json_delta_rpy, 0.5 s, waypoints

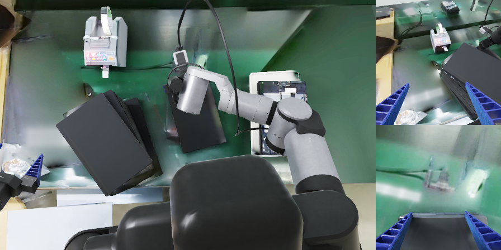R 467 -17 36, 44 6 -89, 12 -99 -1, 94. L 251 414 357, 76 -32 -57, -38 -92 1, 103. Camera 133 22 1122, 16 -2 -99, -15 -99 0

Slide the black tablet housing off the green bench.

{"right": {"position": {"x": 1.6, "y": -2.2, "z": -7.0}, "rotation": {"roll": -0.7, "pitch": 3.6, "yaw": -0.2}, "grip": 0.91}}
